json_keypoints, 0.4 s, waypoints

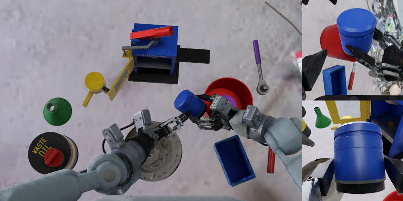R 329 -95 223, 37 74 -57, 87 -49 -8, 66. L 290 -55 264, 54 -63 -56, 16 -57 80, 94. Camera 127 26 1329, 19 0 -98, 0 -100 0
{"right": {"points": [284.4, -183.7, 290.8, 291.2, -74.1, 226.0, 365.8, -116.4, 219.4]}, "left": {"points": [224.6, 20.5, 330.9, 298.7, -87.8, 310.1, 280.4, -22.5, 218.3]}}

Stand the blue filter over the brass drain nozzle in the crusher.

{"right": {"points": [279.8, -189.1, 295.8, 304.1, -87.3, 232.9, 343.0, -109.2, 228.5]}, "left": {"points": [224.0, 13.2, 328.4, 298.2, -95.4, 308.3, 278.6, -30.7, 215.3]}}
